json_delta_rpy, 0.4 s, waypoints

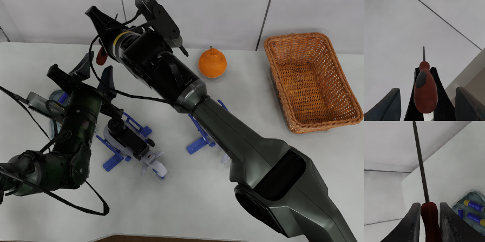R 471 181 265, 64 52 -56, -22 -58 -78, 13. L 404 197 261, 100 -6 -2, 5 61 79, 43. Camera 16 0 761, 48 4 -88, 7 -100 0

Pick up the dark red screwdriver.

{"right": {"position": {"x": 0.0, "y": -0.2, "z": -2.7}, "rotation": {"roll": -0.3, "pitch": 0.2, "yaw": 0.6}, "grip": 0.00}, "left": {"position": {"x": 21.1, "y": -5.5, "z": -1.6}, "rotation": {"roll": 0.4, "pitch": 0.4, "yaw": -1.3}}}
